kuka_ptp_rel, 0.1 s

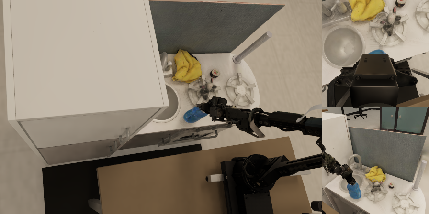R joints 34 4 59 -58 18 101, 213 87 140, 38 -8 -92, -20 -98 1, 24. Camera -9 498 850, 28 -33 -90, -8 -94 32

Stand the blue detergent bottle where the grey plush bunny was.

PTP_REL {A1 0.01, A2 0.99, A3 0.02, A4 -2.94, A5 -0.45, A6 2.97}
GRIP(0.0)
